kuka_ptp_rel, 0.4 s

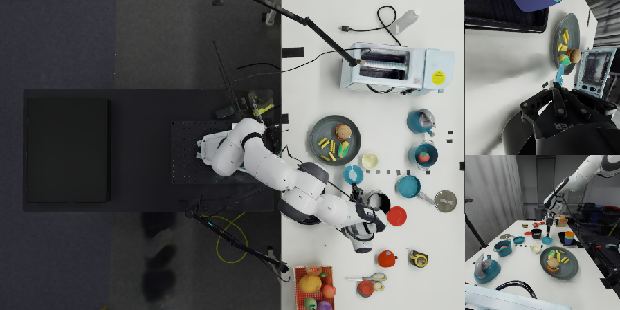R joints -37 44 5 -97 43 110 -52, 563 -176 85, 11 74 -66, 10 65 75, 4. Camera -50 -53 1992, 2 1 -100, 100 -1 2

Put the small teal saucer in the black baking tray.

PTP_REL {A1 0.53, A2 1.15, A3 1.59, A4 12.05, A5 -10.95, A6 -14.58, A7 -1.67}
GRIP(0.0)
